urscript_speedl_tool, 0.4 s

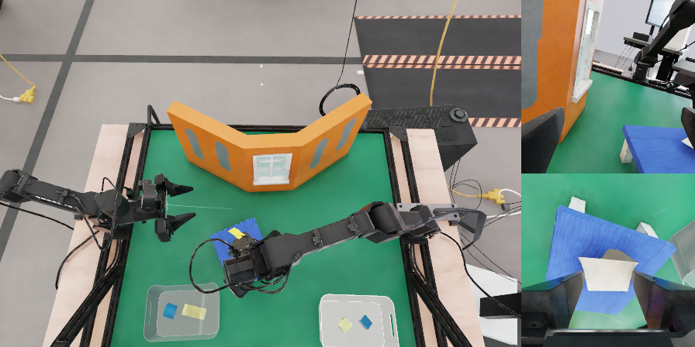R -32 922 159, -27 95 15, -69 -9 -72, 52. L -196 840 309, 98 3 20, 20 -22 -95, 80. Camera 1023, -1 91 42, 100 1 0

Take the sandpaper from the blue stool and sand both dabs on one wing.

speedl(in_tool([0.026, -0.065, -0.024, 0.23, 0.22, 1.71]), a=5) # right
rq_move(110) # right
speedl(in_tool([0.000, 0.000, 0.000, 0.00, 0.00, 0.00]), a=5) # left
rq_move(0) # left
